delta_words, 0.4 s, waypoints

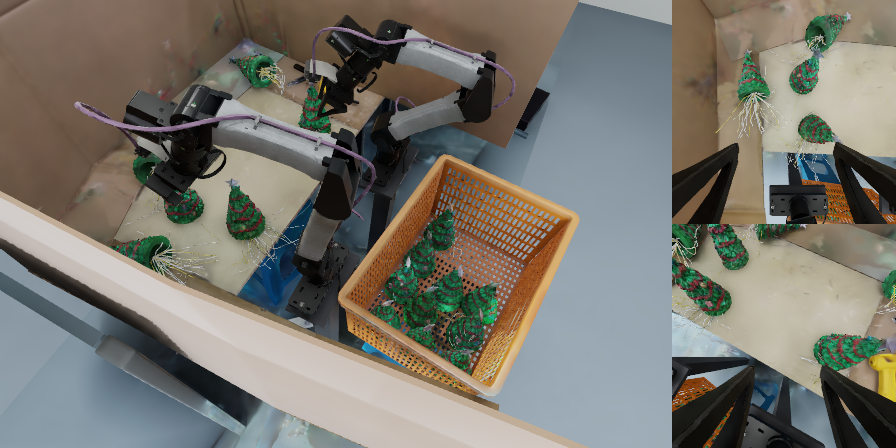R -35 752 840, -61 79 0, 2 2 100, 61. L -308 667 524, -39 90 21, 45 -1 89, 90. Camera 968, 0 85 53, 100 0 0

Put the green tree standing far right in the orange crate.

R left 29 up 23 away 125 tipaway 2 cw 25 tipleft 2 open 1 L right 0
